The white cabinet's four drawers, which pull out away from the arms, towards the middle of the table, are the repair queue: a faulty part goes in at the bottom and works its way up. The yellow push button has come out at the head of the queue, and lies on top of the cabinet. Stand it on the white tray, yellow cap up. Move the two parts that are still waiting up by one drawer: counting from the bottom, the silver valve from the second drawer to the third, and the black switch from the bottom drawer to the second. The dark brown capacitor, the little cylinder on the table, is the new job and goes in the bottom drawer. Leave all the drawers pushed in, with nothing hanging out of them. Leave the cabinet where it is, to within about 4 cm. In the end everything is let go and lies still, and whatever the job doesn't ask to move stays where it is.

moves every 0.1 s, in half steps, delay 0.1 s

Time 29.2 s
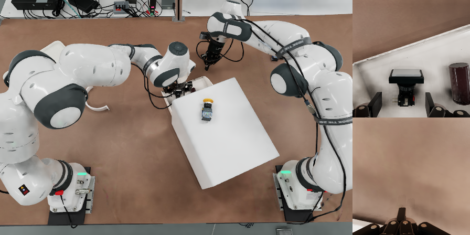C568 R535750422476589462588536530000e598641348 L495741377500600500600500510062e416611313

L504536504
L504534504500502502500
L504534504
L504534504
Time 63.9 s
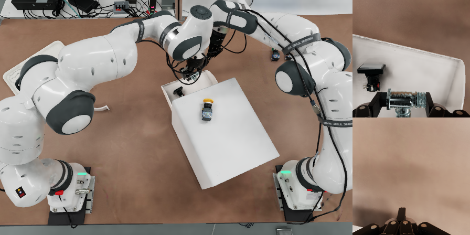C568 R532735422477590462588536531000e598634346 L511707383500600499581501559061e419613310

R429500460 L418442441502520500490
R431500462 L420442441504520500490
R431502462 L420442443504520500490
R431502462 L422442445504520500490
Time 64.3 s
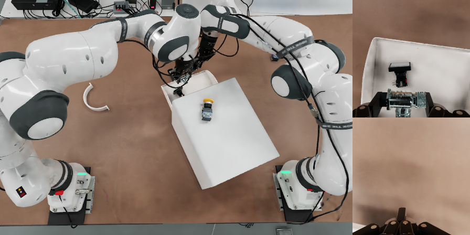C568 R521734415479590462588534532000e593634343 L498699373500600497587502550061e408600302

R431502462500504504500 L422442449504520500490
R442500448498504504500 L445456466506514500490
R452500434494504502500 L469468483506508500490
R483498421484504497500 L490480496506504500490
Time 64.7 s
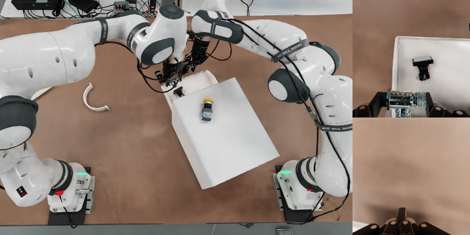C568 R514735409479590461588534532000e591634341 L489694367500600497590502544061e400594296

R509494412478506495500 L502486506506502500490
R529490407472506493500 L508488510506502500490
R539486403468506491500 L508488512
R540484395466504491500 L506486512
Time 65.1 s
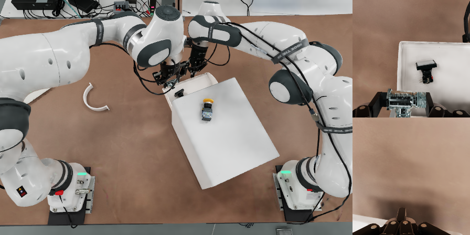C568 R514735398484587454590532529000e590631339 L488693366500600497590501543061e398593295

R540484395466504491500 L504488510
R538484393464506493500 L504488508
R536486393464506493500 L504490506
R536486393464506493500 L504494504
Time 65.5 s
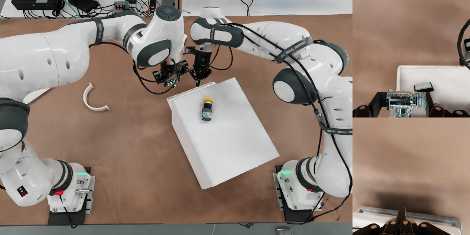C568 R521734385490581442593529524000e591627337 L488692367500600499591500542061e398592295

R534486395466506491500
R534486395466506491500
R534486395466506491500
R527486405468506493500
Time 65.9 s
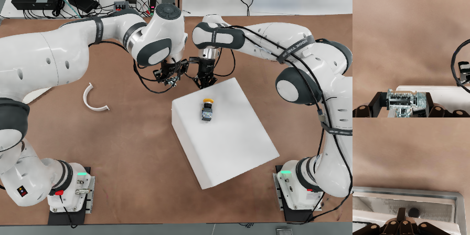C568 R528734371496571430595525520000e592625336 L489691367501600500591499542061e398592295

R523486417468506493500
R512486438476508495500
R506488454482508499500
R497490472488508502500 L502504502
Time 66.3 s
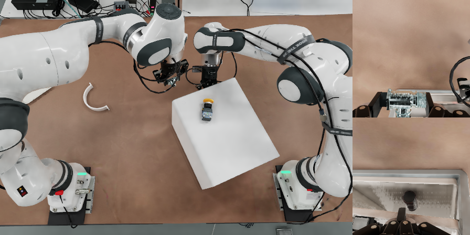C568 R533733362499563422596522517000e592624336 L488691367500600499591500543061e398592295

R495490474488506502500 L502504502
R493490476490504502500 L502504502
R493490478490504502500
R482488499488504502500
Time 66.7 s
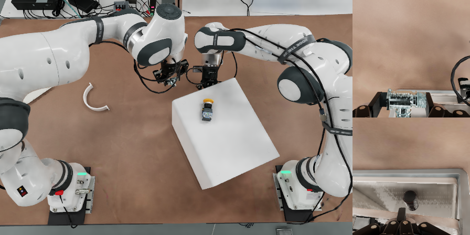C568 R533733361498562422596522515000e593624336 L488692367500600499591500543061e398593295

R473484519486504502500
R469458527484502499500
R463442539484504501500
R463436541488504502500
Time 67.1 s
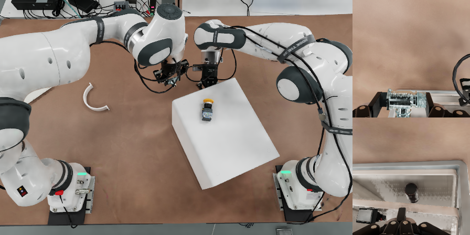C568 R532728362500559419597520515000e593625337 L489692367500600499591500543061e398593295

R467426533488504502500
R471424523488506502500
R473430515488506502500
R474456511490506504500
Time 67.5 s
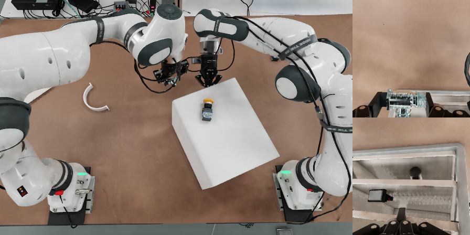C568 R531716366502555417597519514000e593628339 L489692367500600499591500543061e398593295

R482472495490506504500
R489484484490504504500
R493486476490504504500
R495484474490506504500
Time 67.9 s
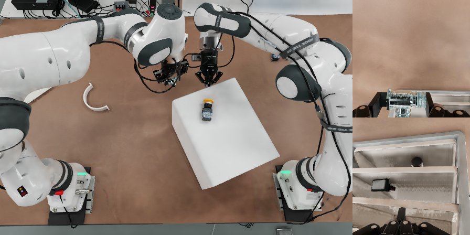C568 R531711365503552415597518514000e594627339 L489692367500600499591500543061e398593295

R493486478492506504500
R493488478494508504500
R495488478494508504500
R495490476496508504500
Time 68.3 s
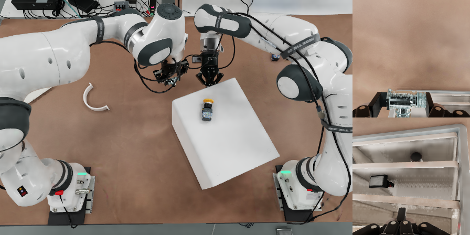C568 R532710362503550414597517514000e594626339 L489692367500600499591500543061e398593295

R495492476496506506500
R493494476498506506500
R491496480498506506500
R486498486500506506500
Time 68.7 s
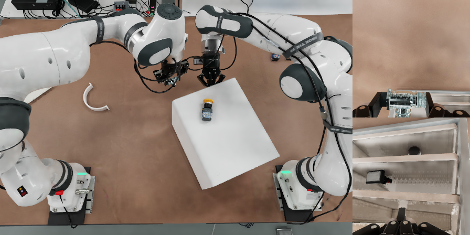C568 R533709360504549413598517513000e595624338 L489692367500600499591500543061e398593295

R484500489500506508500
R484502493500506508500
R482502495500506508500
R482502495500506508500
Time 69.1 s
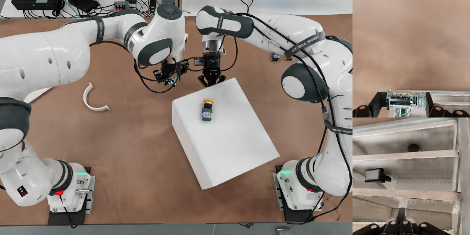C568 R533709359503549413598517513000e595623337 L489692367500600499591500543061e398593295

R486500498500506506500
R494498498500504504500
hold
hold
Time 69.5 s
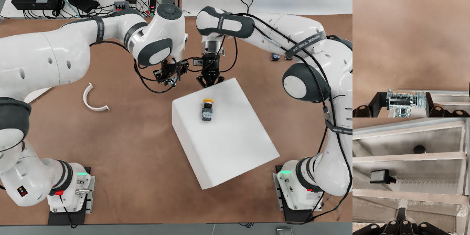C568 R532709358500549413598519511000e595622337 L489692367500600499591500543061e398593295

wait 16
R500504496
R504506490
R504506490
R506506486
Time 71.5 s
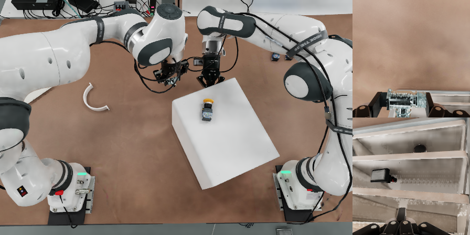C568 R532709358499549413598520510000e596621337 L489692367500600499590500543061e398593295

R509504484
R508500486
R511498484
R511496482
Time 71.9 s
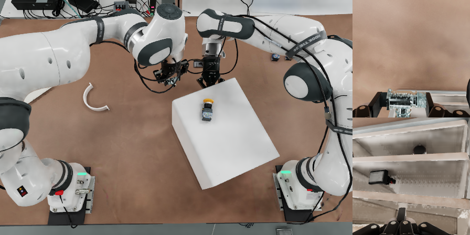C568 R532711356500549413598519510000e596621336 L489692367500600499590500543061e398593295

R511494484
R511496482
R513500482504502502500
R513502482
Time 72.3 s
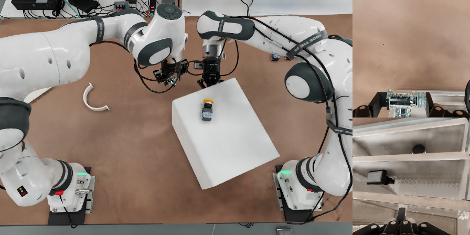C568 R533711355500549413598520510000e596620336 L489692367500600499590500543061e398593295

R513502480
R513502480
R513502482
R511504484504500500500
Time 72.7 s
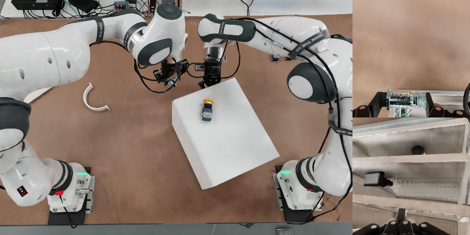C568 R534713353499549413597520510000e597618335 L489692367500600499590500543061e398593295

R508508488
R508506490
R508508492
R508512496504500502500
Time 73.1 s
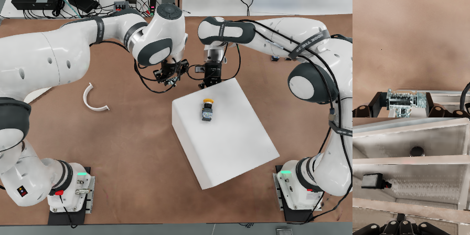C568 R534715352499550413597520510000e597618334 L489692367500600499590500543061e398593295

R508516496
R508522496
R500500500500500500500
hold
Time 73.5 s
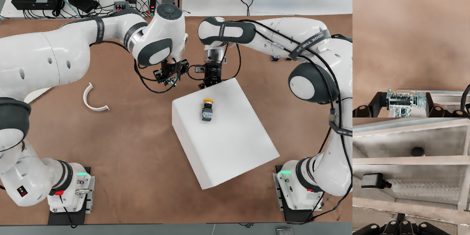C568 R534715352499550413597521511000e597617334 L489692367500600499591500542061e398593295

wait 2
R498502512512500504500
R495504524524502507500
R489506538534502511500
R486506546540502513500
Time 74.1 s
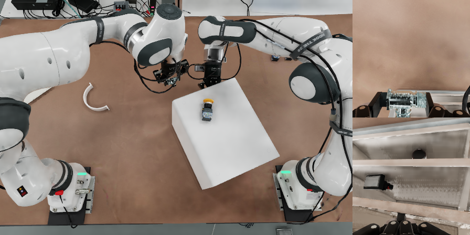C568 R533715354497553415597523511000e597616333 L489692367500600499591500542061e398593295

R488506548542500515500
R490508548544498515500
R490508556542498513500
R490508562538496511500
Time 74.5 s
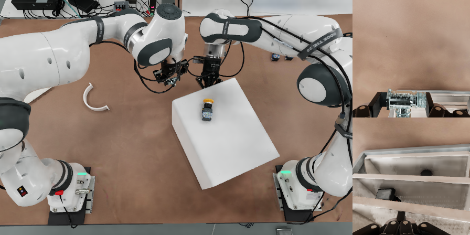C568 R528715361490567427594530514000e599611329 L489692367500600499591500542061e398593295

R488508568536496509500
R486510572536496509500
R483510577536498509500
R481510579536498509500
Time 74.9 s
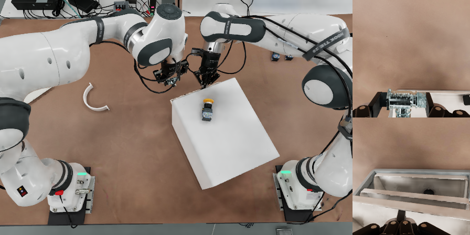C568 R524715370484577438592534519000e600608326 L489692367500600499591500542061e398593295

R481512579534496509500
R481512579534496509500
R479512581534496509500
R479512583536496507500
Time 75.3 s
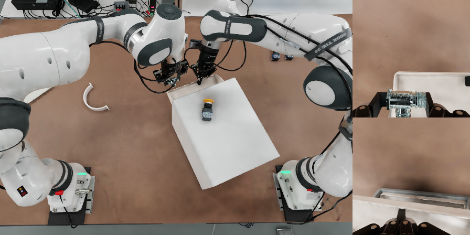C568 R520715380478584451590537524000e600608326 L489692367500600499591500542061e398593295

R481512577528496505500
R484510571522496501500
R488510560512496498500
R488508556508498496500
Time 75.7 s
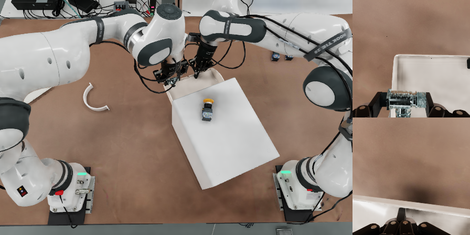C568 R516715389474588461588538528000e599608326 L489692367500600499591500542061e398593295

R490504546506498496500
R495498536504496496500
R503480526502496496500
R509460522502496496500
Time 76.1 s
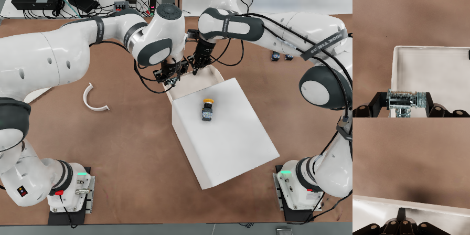C568 R515715393473589463588538529000e598610327 L489692367500600499591500542061e398593295

R525454541
R540454559500498494500
R549474578498498494500 L514500504
R551496592496498494500 L528500511
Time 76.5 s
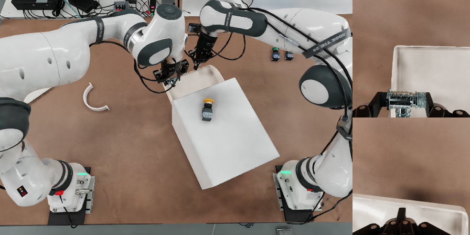C568 R517709398473589464588538530000e599610328 L489692367500600499591500542061e398593295

R541516589496496494500 L536500513
R536540575496496494500 L543500519
R532550559498496494500 L547502524
R531550545498496494500 L547504526
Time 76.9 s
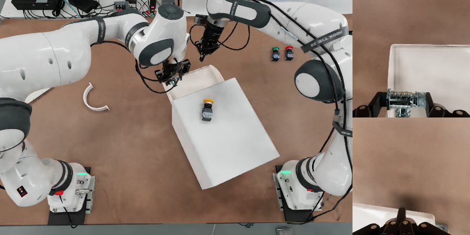C568 R523710408473589463588538528000e600615334 L491691367501600500591499542061e399593295

R529540535500496496500 L543506523
R525528529500496496500 L535506519
R523516525500496496500 L533504517
R519510521 L531504517496498504490
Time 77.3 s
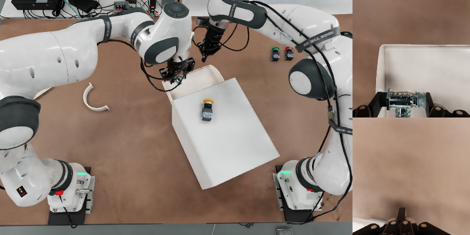C568 R527716412474589462588538528000e600619337 L495691370502600501591498541061e402595297

R517508519 L533502517498498504490
R517508517500496496500 L533502517498498504490
R519510517500496496500 L534504515498498504490
R519510517500496496500 L532504515498498506490
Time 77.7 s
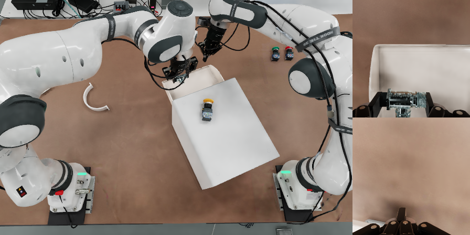C568 R528717413474589462588538528000e600620338 L498691371502600501591498541061e404596299

R518508515 L526504515498496506490
R514506512 L520504513498496506490
R512504512 L516504513498496504490
R510504510 L512504510498496504490
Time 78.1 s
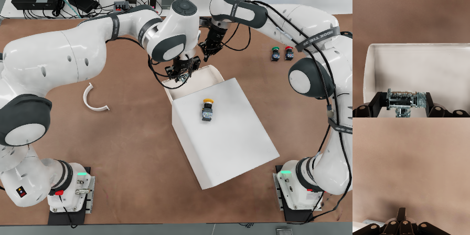C568 R529718414474589462588538528000e600620338 L500691371502600500592498540061e406598300

R510504510 L510504510498496504490
R508504508 L510504508498496504490
R506502506 L512504510
R502502504 L512502510
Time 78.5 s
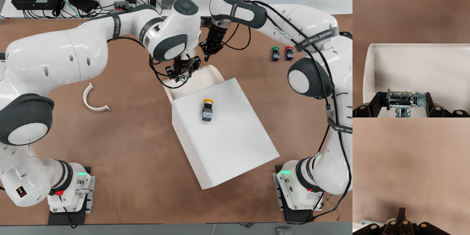C568 R530718415476589462588536529000e600621339 L500692371500600499591500541061e407598300

L508498506
L504496502
L500496500
L496496498
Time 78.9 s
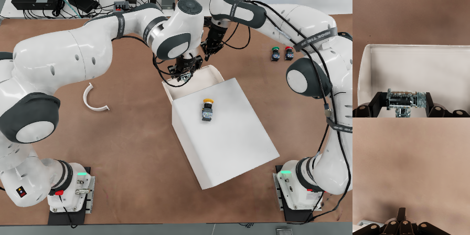C568 R530718415476589462588536530000e600622340 L502692373500600499591501542061e409600302

L494498498
L494498498
L494498498
L494498498
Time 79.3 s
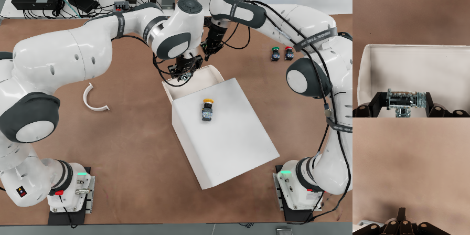C568 R530718415476589462588536530000e600622340 L502692373500600499591501542061e408600302

L496498496
L496498496
L496498496
L496498496
L496500498
L496500498
L496502498
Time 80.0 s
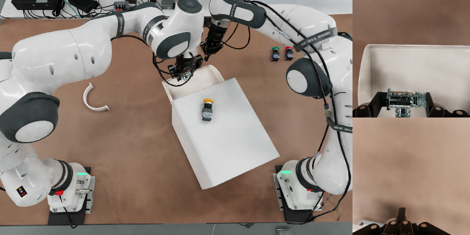C568 R530718415476589462588536530000e600622340 L502691373500600499591500542061e408600302

L496502498
L496502498
hold
hold
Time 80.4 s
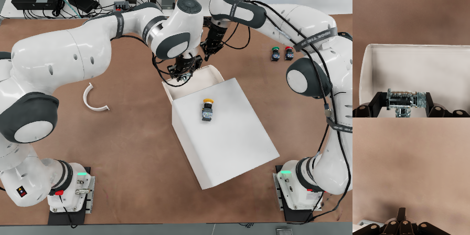C568 R530718415476589462588536530000e600622340 L501692372499600499591501542061e408600302

hold
hold
hold
L502530502
L504560502
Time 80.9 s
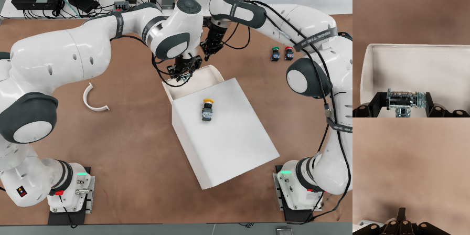C568 R530718415476589462588536530000e600622340 L501692372499600499591501542061e408600302

L504560504
L506572504
L508572506
L510570508
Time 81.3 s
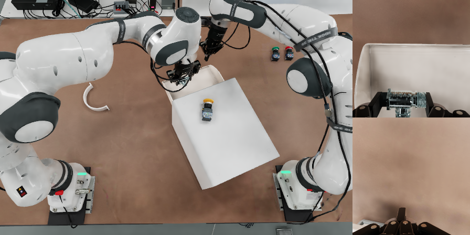C568 R530718415476589462588536530000e600622339 L501701371500600499591501542061e409600302

L510554510
L510546510
L510538510
L510536510
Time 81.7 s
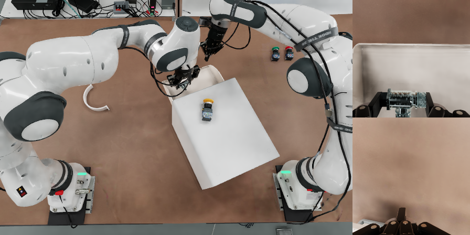C568 R530718415476589462588536530000e600622339 L501707371499600499591501542061e410602303

L510534510
L510534510
L510532510
L510532510
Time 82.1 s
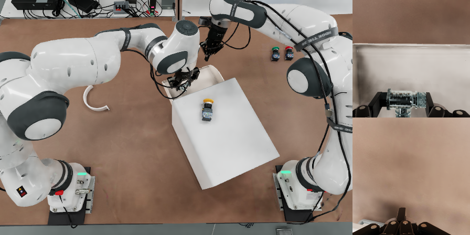C568 R530718415476589462588536530000e600622339 L501711371500600499591501542061e411602304

L510530510
L508526510
L508520510
L508514510
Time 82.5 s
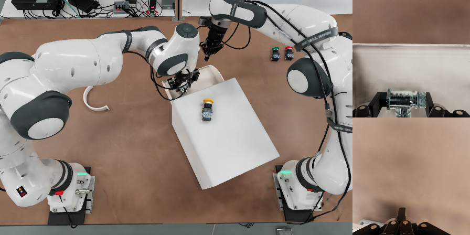C568 R530718415476589462588536530000e600622339 L501714371500600499591501541061e412603305

L508512510
L508510510
L508510508
L508508506
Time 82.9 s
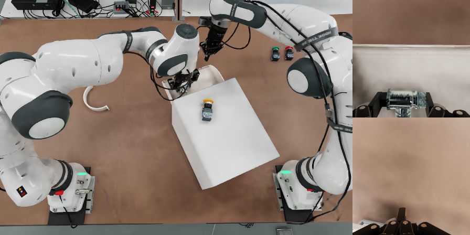C568 R530718415476589462588536530000e600622339 L501714372500600499591501542061e412604305

L506504506
L506500506
L506496506
L504496504
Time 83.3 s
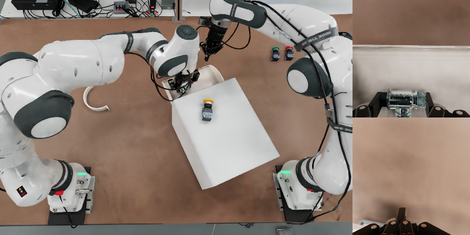C568 R530718415476589462588536530000e600622339 L502715372500600499591500542061e412604306

hold
hold
hold
hold
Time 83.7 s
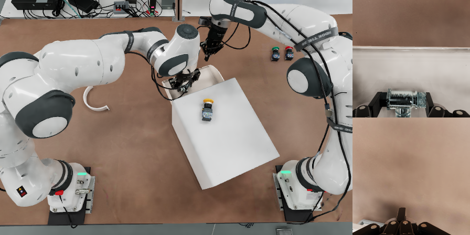C568 R530718415476589462588536530000e600622339 L502715373500600500591500542061e413604306

hold
hold
hold
hold
hold
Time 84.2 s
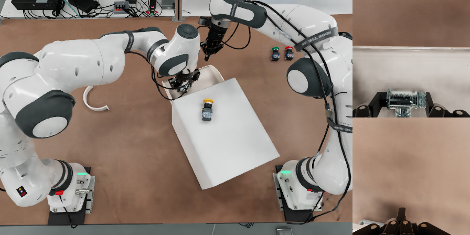C568 R530718415476589462588536530000e600622339 L502715373500600499591500542061e413604306

L500500498500500500517
L500500498500500500517
L500500498500500500517
L500500498500500500514
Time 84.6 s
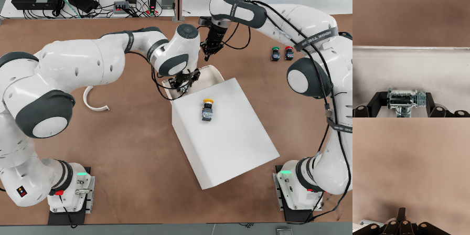C568 R530718415476589462588536530000e600622339 L502715373500600499591500542070e413604306

hold
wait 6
L500470498
L498440498
L498422500
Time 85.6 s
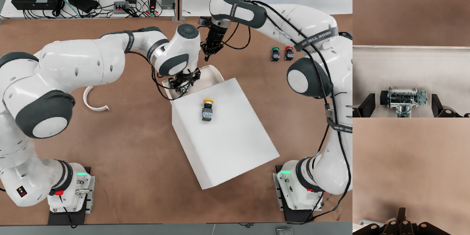C568 R530718415476589462588536530000e600622339 L502714373499600499591501542078e412604305

R478500489 L486406494
R457500479 L474402487
R439500468 L465402483
R431500464 L453408478
